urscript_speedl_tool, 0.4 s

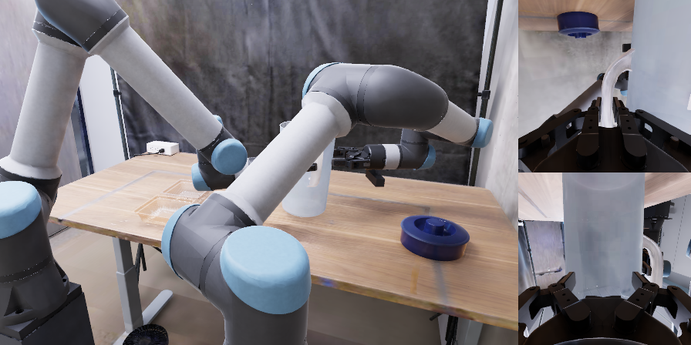R 209 305 977, -100 -1 -4, 4 0 -100, 85. L 131 292 864, 99 -10 5, -6 -7 100, 17. Camera 486, 0 34 94, 100 0 0

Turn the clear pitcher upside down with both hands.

speedl(in_tool([0.001, -0.002, 0.002, 0.00, 0.01, 0.01]), a=5) # right
rq_move(0) # right
speedl(in_tool([0.000, -0.001, 0.000, 0.01, 0.00, 0.00]), a=5) # left
rq_move(255) # left
